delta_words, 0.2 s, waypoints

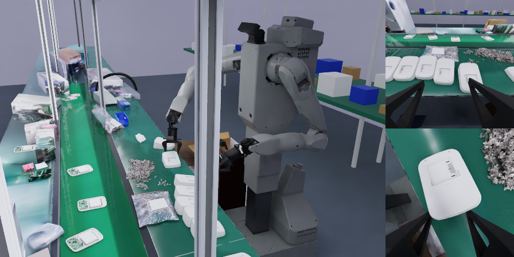R -127 849 1886, -3 92 -38, -100 1 10, 69. L 94 744 1503, -87 36 -33, -36 1 93, 89. Camera 883, 0 34 94, 100 0 0

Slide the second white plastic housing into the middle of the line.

R left 17 down 5 near 25 ccw 11 open 1 L left 1 up 3
